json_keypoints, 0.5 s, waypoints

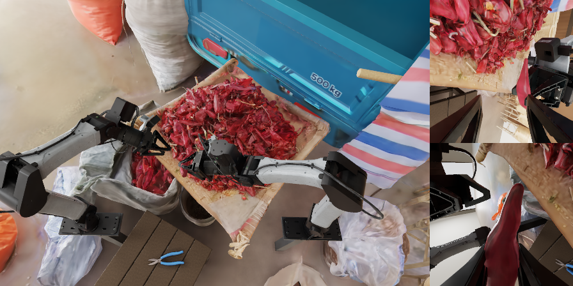R 161 62 649, 17 89 -43, -9 -42 -90, 33. L 217 138 657, -10 -83 -55, -11 -54 83, 51. Camera -193 -25 1428, 50 -1 -87, 2 -100 3
{"right": {"points": [140.3, -44.4, 700.6, 163.1, 73.2, 673.2, 158.5, 51.0, 625.4]}, "left": {"points": [229.1, 237.7, 723.5, 212.9, 119.0, 687.3, 220.8, 157.5, 627.7]}}

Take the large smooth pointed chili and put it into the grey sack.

{"right": {"points": [139.2, -44.9, 697.9, 160.1, 72.2, 668.1, 155.6, 50.7, 622.9]}, "left": {"points": [221.3, 214.9, 726.7, 200.6, 94.1, 700.5, 205.3, 128.8, 637.0]}}
